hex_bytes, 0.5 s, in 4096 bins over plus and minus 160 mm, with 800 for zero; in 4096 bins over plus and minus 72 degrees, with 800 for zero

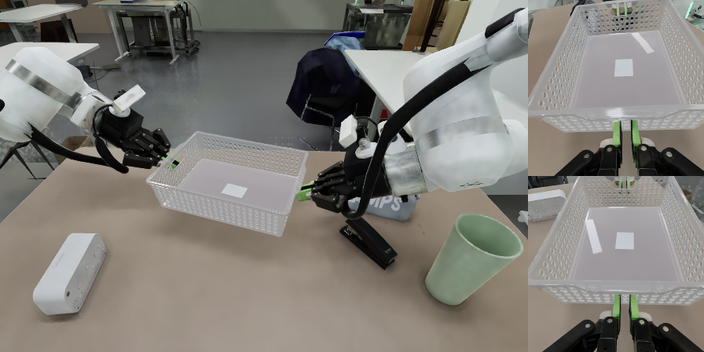R 87 376 422, -82 50 26, 30 0 95, 9. L -205 375 512, 83 50 -25, -29 0 -96, 10. Camera 484, 1 62 78, 100 -2 0

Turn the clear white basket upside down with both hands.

AA779C6229009E379BE2AB26AC171A8FF9E07A5E22
